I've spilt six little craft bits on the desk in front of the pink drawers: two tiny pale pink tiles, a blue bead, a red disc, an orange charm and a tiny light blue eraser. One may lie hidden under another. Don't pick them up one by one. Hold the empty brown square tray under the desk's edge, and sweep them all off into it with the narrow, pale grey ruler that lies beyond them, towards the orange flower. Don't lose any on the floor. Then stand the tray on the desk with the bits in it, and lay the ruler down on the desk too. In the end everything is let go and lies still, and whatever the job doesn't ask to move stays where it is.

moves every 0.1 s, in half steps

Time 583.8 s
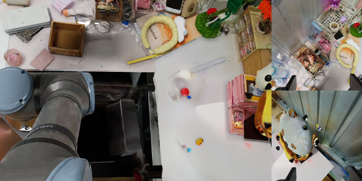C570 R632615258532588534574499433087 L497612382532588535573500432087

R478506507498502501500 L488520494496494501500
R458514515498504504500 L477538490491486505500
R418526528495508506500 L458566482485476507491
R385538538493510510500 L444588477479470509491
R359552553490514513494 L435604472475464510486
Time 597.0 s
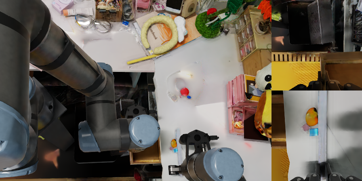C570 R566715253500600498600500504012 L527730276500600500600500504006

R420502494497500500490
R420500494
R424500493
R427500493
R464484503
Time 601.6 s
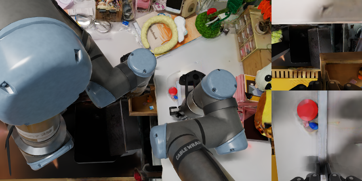C570 R569715297501600496600500504012 L526730320500600500600500504006

R419500497
R419500497
R419500497
R419500497
R424500496
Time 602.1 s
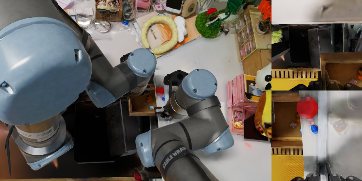C570 R557715297501600496600500504012 L526730320500600500600500504006

R426498496
R445498497
R463498498
R479500499
R490500500
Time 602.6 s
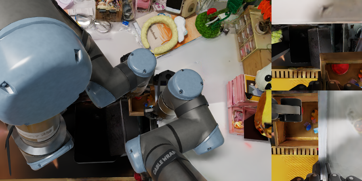C570 R549715296501600496600500504012 L526730320500600500600500504006

R496500501
hold
hold
hold
hold
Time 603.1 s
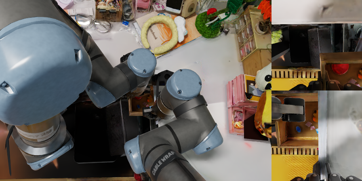C570 R549715296500600496600500504012 L526730320500600500600500504006

hold
hold
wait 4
R523496500 L476500498
R547492502 L452500497
R570492502 L435468497
